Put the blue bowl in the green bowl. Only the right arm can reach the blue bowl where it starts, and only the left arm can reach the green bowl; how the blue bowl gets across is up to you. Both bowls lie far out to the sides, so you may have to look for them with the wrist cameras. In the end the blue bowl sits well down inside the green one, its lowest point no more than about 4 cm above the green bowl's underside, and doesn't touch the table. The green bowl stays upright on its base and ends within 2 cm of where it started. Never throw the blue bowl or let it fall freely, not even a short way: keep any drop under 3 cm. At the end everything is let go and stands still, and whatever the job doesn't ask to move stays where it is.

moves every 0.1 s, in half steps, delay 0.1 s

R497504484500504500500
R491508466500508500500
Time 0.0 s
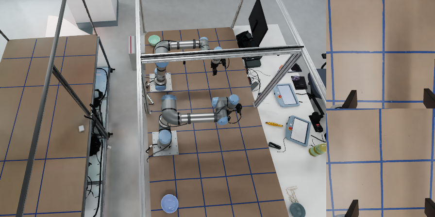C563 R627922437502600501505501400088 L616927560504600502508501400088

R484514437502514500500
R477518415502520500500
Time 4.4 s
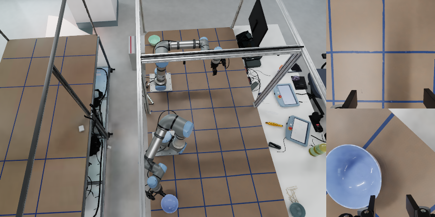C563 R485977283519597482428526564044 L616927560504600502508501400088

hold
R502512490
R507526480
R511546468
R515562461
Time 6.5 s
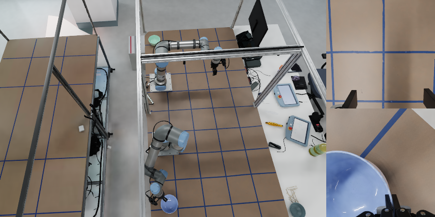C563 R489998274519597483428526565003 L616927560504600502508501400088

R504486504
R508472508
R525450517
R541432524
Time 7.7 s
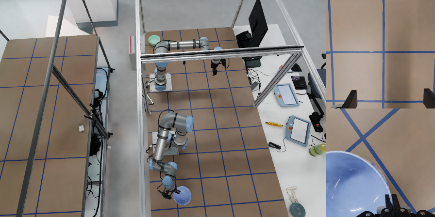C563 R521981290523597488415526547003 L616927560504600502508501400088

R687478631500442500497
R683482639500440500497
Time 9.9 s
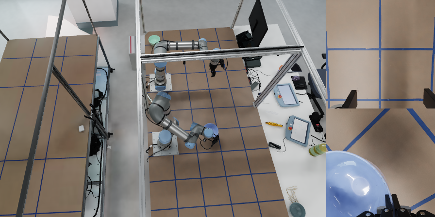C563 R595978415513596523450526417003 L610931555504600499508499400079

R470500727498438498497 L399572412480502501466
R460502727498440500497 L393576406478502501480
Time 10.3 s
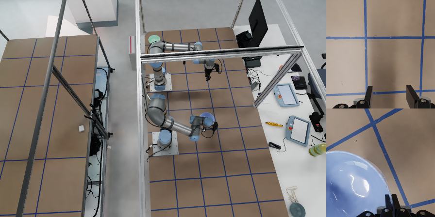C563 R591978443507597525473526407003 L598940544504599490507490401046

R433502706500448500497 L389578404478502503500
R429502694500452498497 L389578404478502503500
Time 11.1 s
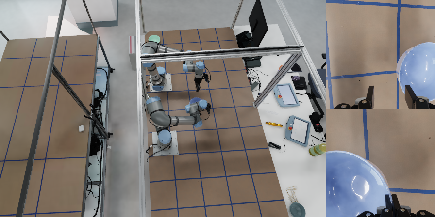C563 R576979481498597526504526403003 L576956524502597475506475403044

R491498522 L483512485
R498498512 L490506492
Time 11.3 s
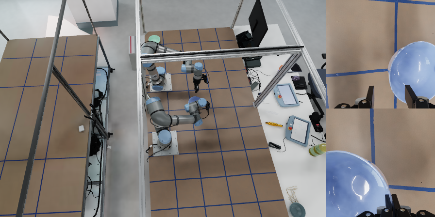C563 R575979483498597526506526404003 L574957523502597475506475404044

R500498506 L494502496
R502498504 L496500498
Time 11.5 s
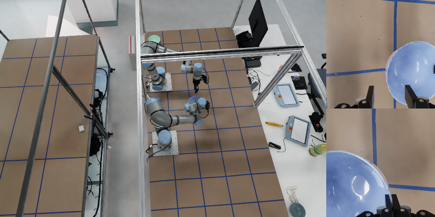C563 R575979484498597526506526404003 L574958523502597474506474404044

hold
hold
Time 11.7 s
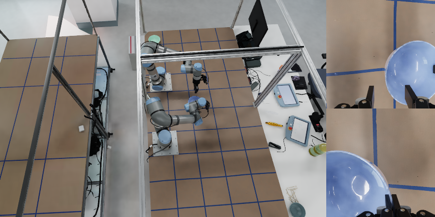C563 R575979484498597526506526404003 L573958523502597474506474404044

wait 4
L502514500
L504530498500500502500
L506550494
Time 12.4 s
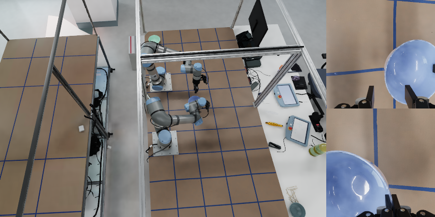C563 R575979484498597526506526404003 L573958523502597474506474404044

L506568490500500504500
L505578486
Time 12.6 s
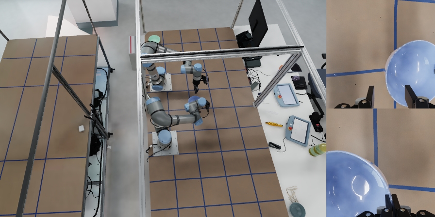C563 R575979484498597526506526404003 L574961522502597474506474404044

L503586482
L501582482
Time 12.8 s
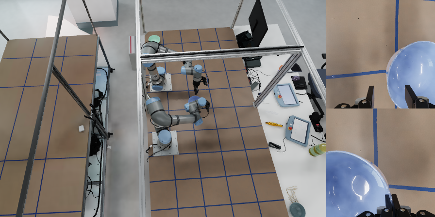C563 R575979484498597526506526404003 L574966521501597474507474404044

L499576482
L499562484
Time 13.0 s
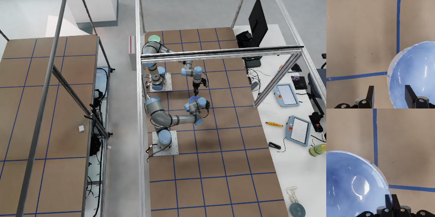C563 R575979484498597526506526404003 L574971520501597474507474404044

L498550488
L500534492500500502460
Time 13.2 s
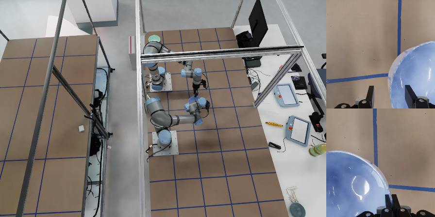C563 R575979484498597526506526404003 L574974519501597474507474404044

L500524494500500502460
L500514496500500502460
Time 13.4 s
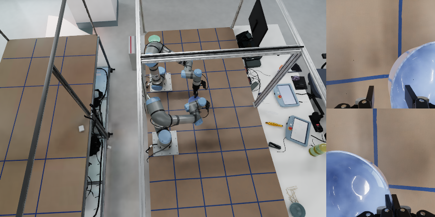C563 R575979484498597526506526404003 L574976519500597474507474404044

L500508498
L500504498500500500466
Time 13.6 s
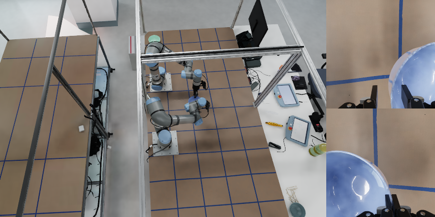C563 R575979484498597526506526404003 L574977519500597474507474404020

L500504500500500500480
L500502502500500500495
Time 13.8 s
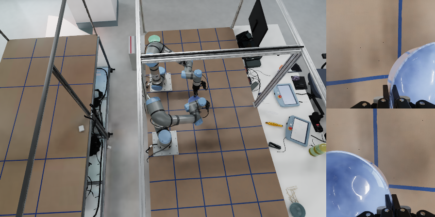C563 R575979484498597526506526404003 L574977518500597474507474404005

hold
hold
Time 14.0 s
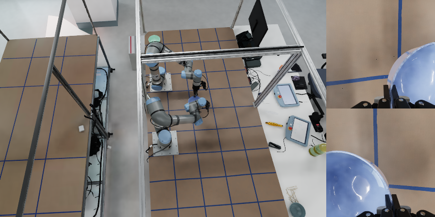C563 R575979484498597526506526404003 L574977518500596474507474404004

hold
R500500498500500500540
R500498498500500500540
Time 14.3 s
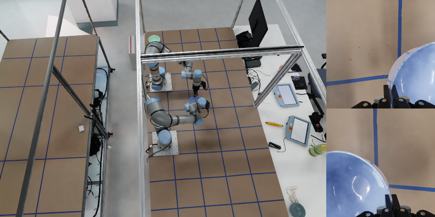C563 R575979484498597526506526404003 L574977518500596474507474404004

R500498498500500500540
R500496498500500500540
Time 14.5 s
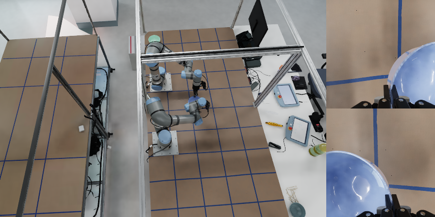C563 R575979484498597526506526404011 L574977518500597474507474404004

R500480494500500500533
R502464488500500500518
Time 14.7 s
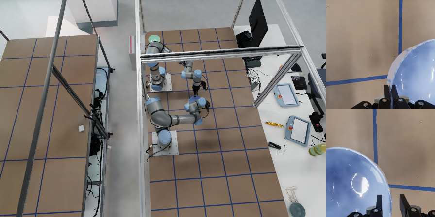C563 R575978484498597526506526404040 L574977519500597474507474404004

R503436476
R505416464
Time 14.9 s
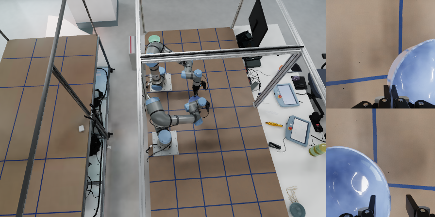C563 R575976483498597526506526404044 L574977519500597474507474404004

R506398446500500498540 L506500512500496500497
R506388434502500498540 L511498526500494500497
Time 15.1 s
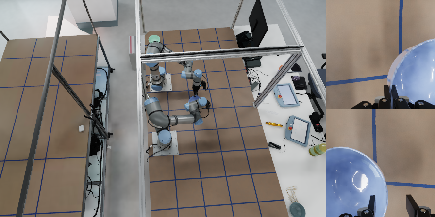C563 R575971480498597525506526403044 L574977519500597474507474404004

R505390424502500500540 L520498551500488500497
R505396420502500500540 L529496573500482500497
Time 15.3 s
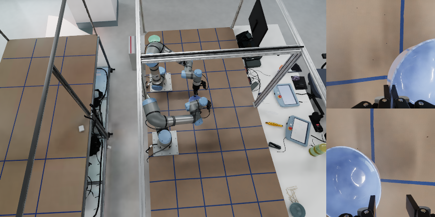C563 R576964476498597526506526404053 L575977521500597474508474404004

R505414428500500500535 L536494601500474500497
R504428436500500500520 L541492626500468500497
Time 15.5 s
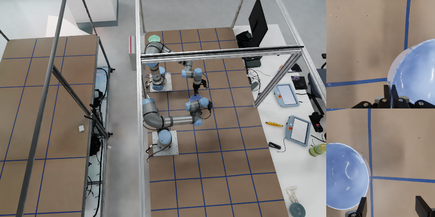C563 R576958471498597526506526404082 L577977525501597474512474404004

R504452454500500500506 L542492654500460500497
R503468472 L542490678500452500497
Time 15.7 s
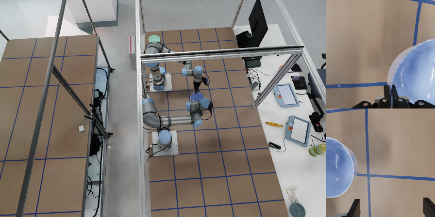C563 R576954468498597526506526404086 L579977533503597474519474405004

R503482484 L535488695500446500497
R502490494 L528488709500442498497
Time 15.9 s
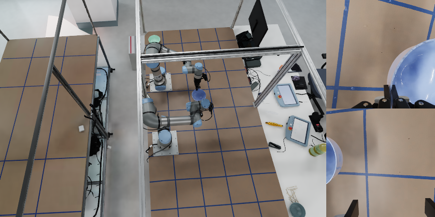C563 R576953466498597526506526404088 L582976544506597475529474408004

R502494498 L518486717500438498497
R502496500 L508486720500434498497
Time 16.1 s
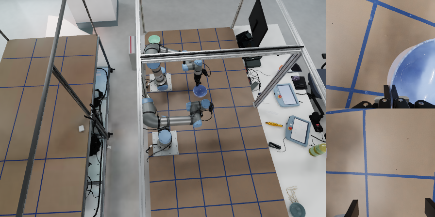C563 R576952465498597526506526404088 L584975557509597476540474412004

L498486722502432500497
L488486722502430500497
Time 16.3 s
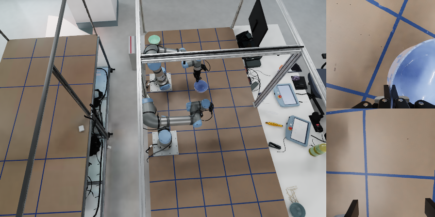C563 R577952465498597526506526404088 L585974570513597477552474418004

L476486721500428500497
L468486721500426500497
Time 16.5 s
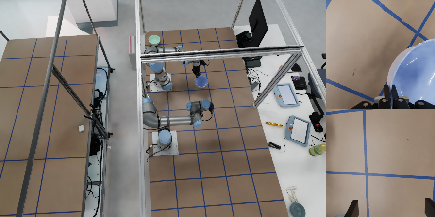C563 R577952466498597526506526404088 L584973584516597480563474427004

L456486721500424500497
L450486718500424500497
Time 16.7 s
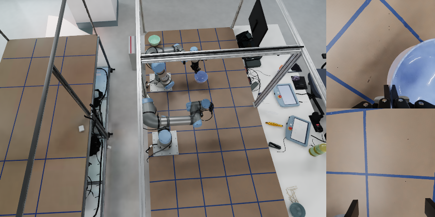C563 R577952466498597526506526404088 L582973597519597482574474437004

L440486716500422500497
L432486714500422500497
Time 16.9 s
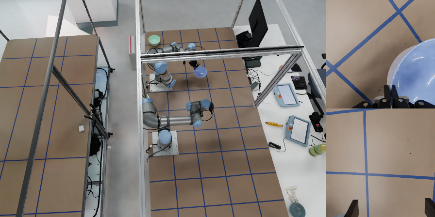C563 R577952466498597526506526404088 L579972610521597486583474450004

L422486711500420500497
L416484709502420500497
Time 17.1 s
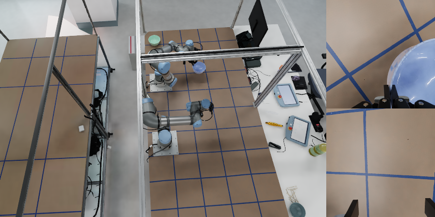C563 R577952466498597526506526404088 L575971623523597489590474464004

L408484707502420500497
L403484705502420500497
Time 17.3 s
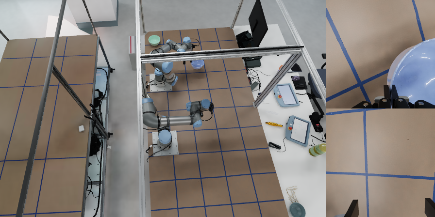C563 R577952466498597526506526404088 L570970636525597493595474480004

L395484702502420500497
L387486698502420500497
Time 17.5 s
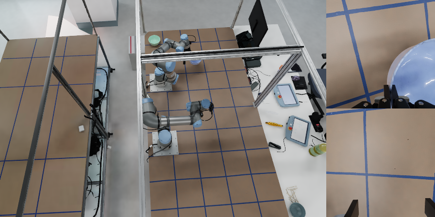C563 R577952466498597526506526404088 L564970648525597498597475496004

L379486694502422500497
L373486690502422500497
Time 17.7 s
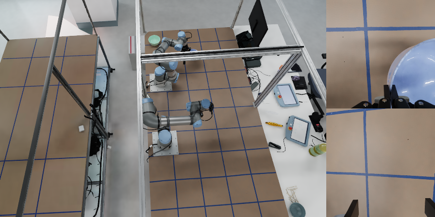C563 R577952466498597526506526404088 L557969660525597502596475512004

L365488685502422500497
L359488679502422500497
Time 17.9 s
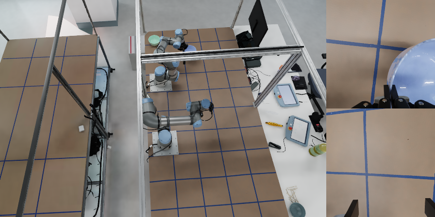C563 R577952466498597526506526404088 L550968671525597507593475527004

L350488673502424500497
L344490668502424500497
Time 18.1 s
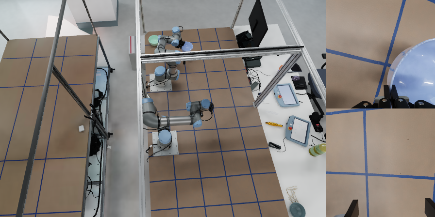C563 R577952466498597526506526404088 L541967681523597511587475542004

L336490660502426500497
L330492654502428500497
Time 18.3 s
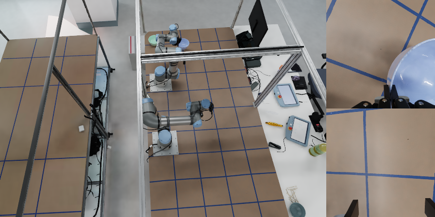C563 R577952466498597526506526404088 L532967691521597514580474555004

L323492644500430500497
L315494635500432500497
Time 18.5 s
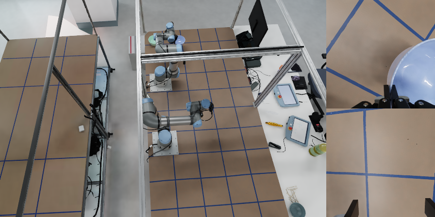C563 R577952466498597526506526404088 L522967700519597518571474566004

L309496625500434500497
L306496615502436500497
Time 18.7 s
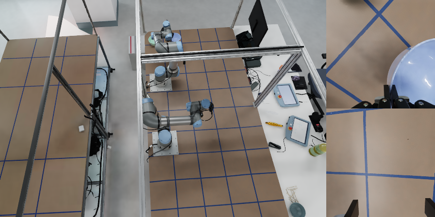C563 R577952466498597526506526404088 L511966708516597520560475575004

L310498599502442500497
L317500585502446500497
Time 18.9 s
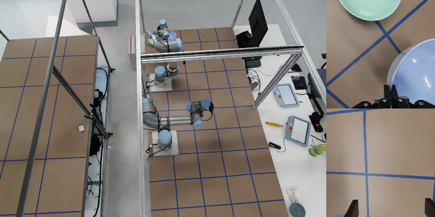C563 R577952466498597526506526404088 L499966715513597522550474583004

L334500566502454500497
L350502553500462500497
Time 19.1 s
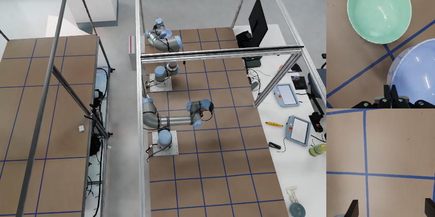C563 R577952466498597526506526404088 L489966720511597523541474588004

L376500540500470500497
L397500530500476500497
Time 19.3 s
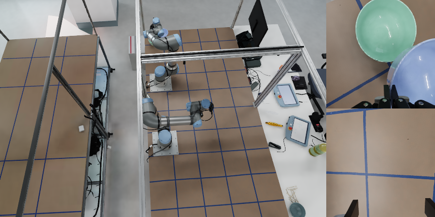C563 R577952466498597526506526404088 L480966723509597524534474590004

L429500519500484500497
L456500512500490500497
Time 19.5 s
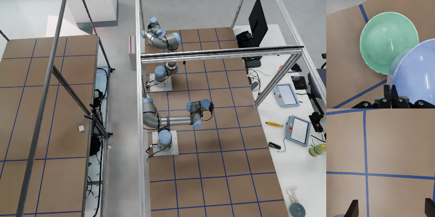C563 R577952466498597526506526404088 L474967724508597524530474592004

L476500509502494500497
L488500506
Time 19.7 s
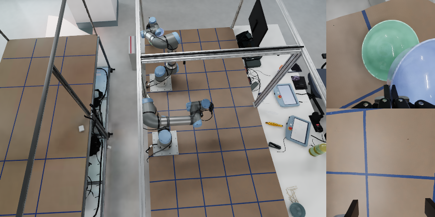C563 R577952466498597526506526404088 L472967724508597524528474593004

L494498506
L496498504
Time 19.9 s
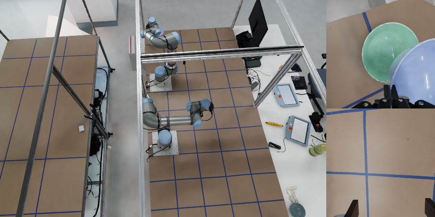C563 R577952466498597526506526404088 L471967725507597525527474593004

hold
hold
